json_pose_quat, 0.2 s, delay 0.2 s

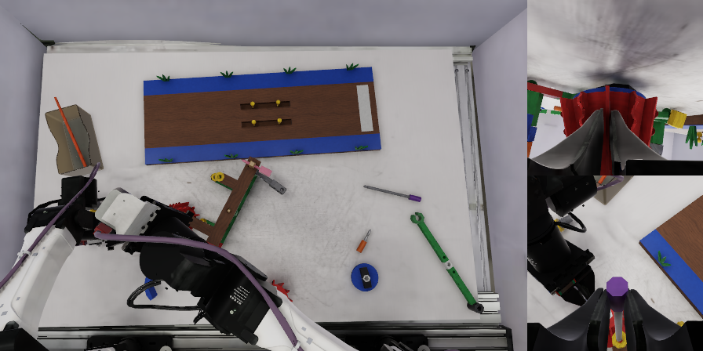R 327 192 265, 51 75 -43, 83 -55 3, 12. L 301 236 39, -4 -48 -88, 96 22 -16, 3. Camera 310 -6 841, 13 -1 -99, 0 -100 1
{"right": {"position": [0.327, 0.192, 0.265], "rotation": [0.240, -0.740, -0.408, -0.477], "gripper": 0.012}, "left": {"position": [0.301, 0.236, 0.039], "rotation": [0.135, 0.589, 0.768, -0.210], "gripper": 0.003}}

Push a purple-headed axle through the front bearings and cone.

{"right": {"position": [0.330, 0.192, 0.268], "rotation": [0.238, -0.740, -0.404, -0.482], "gripper": 0.000}, "left": {"position": [0.303, 0.238, 0.043], "rotation": [0.133, 0.589, 0.769, -0.210], "gripper": 0.000}}
